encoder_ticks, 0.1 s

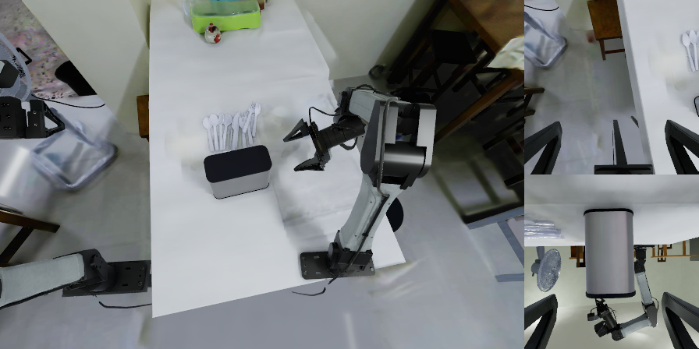R joints -8 118 80 -89 -59 50, 295 -205 118, -18 89 -41, -98 -19 1, 97. L joints 12 76 98 -85 6 10, 269 350 305, 47 0 -88, 0 -100 1, 98. Camera -49 -80 705, 43 -5 -90, -6 -100 3
1958,3387,2957,1036,1374,2612,97,2189,2911,3163,1085,2115,2167,98

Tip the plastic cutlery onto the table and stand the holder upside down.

done
